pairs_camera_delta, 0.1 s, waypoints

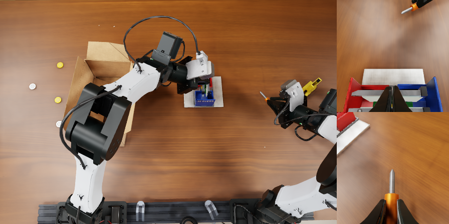R 332 -33 909, -52 -40 76, 80 -53 27, 13. L 116 -96 889, 82 16 54, 1 95 -30, 4. Camera 908, 0 -30 -95

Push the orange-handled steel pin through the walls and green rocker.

R: position x=-88 y=-41 z=-3 rotation rx=+6.2 ry=-11.8 rz=-40.5 grip=-13 | L: position x=+0 y=-2 z=-5 rotation rx=+0.2 ry=-0.3 rz=+0.3 grip=-4
